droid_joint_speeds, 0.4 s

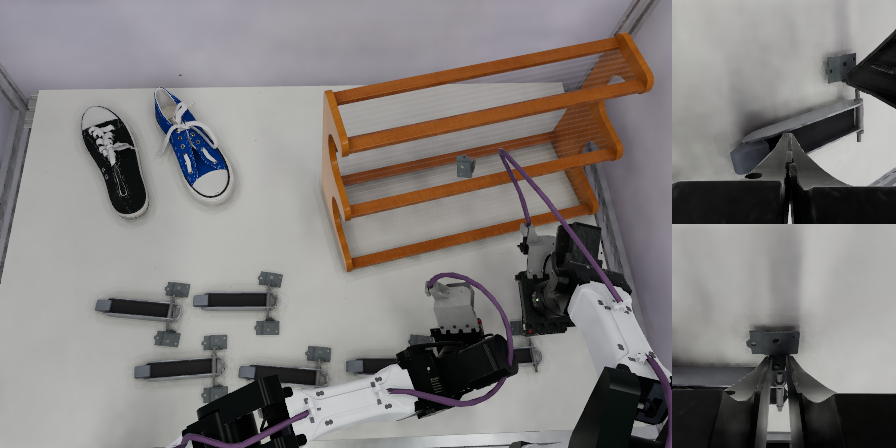R joints -16 88 50 -40 -3 -17, 249 -376 30, 20 0 -98, 2 -100 1, 14. L joints -74 141 111 -18 -24 -69, 207 -283 32, 55 -49 -67, -11 -84 53, 0. Camera 7 2 1003, 41 -5 -91, -4 -100 4

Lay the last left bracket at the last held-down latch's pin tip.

[0.00, 0.00, 0.00, 0.00, 0.00, 0.00, 1.00, 0.00, 0.00, 0.00, 0.00, 0.00, 0.00, 1.00]
